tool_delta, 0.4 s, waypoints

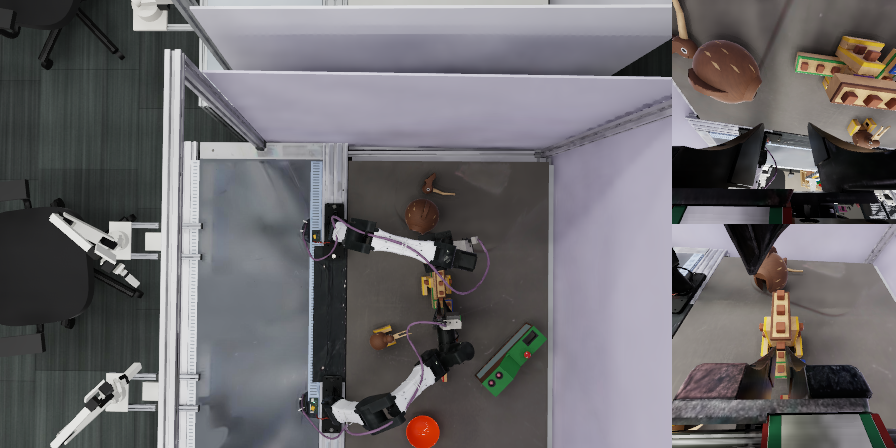R 304 1892 -220, -6 26 96, 100 -1 6, 13. L 247 1849 -52, 7 100 6, 20 5 -98, 67. Camera 2009, -3 100 2, 100 3 0

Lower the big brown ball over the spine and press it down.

R500500500500500500487 L501465504511503549501
